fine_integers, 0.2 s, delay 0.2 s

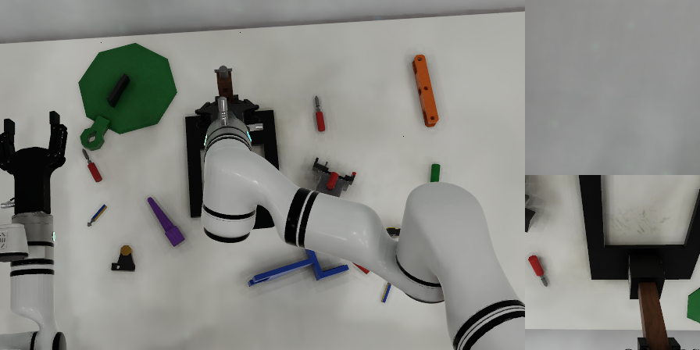R 503 14 134, 66 0 -75, 0 100 0, 20. L 489 300 148, 100 2 -1, 2 -99 14, 62. Camera 111 -3 1038, 29 -3 -96, -9 -100 0
50295,1419,13403,68,24205,22,1995,48855,30010,14806,21627,1758,21514,6200

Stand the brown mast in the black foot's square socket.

50310,1437,12307,59,24191,27,0,48855,30010,14806,21627,1758,21514,6200
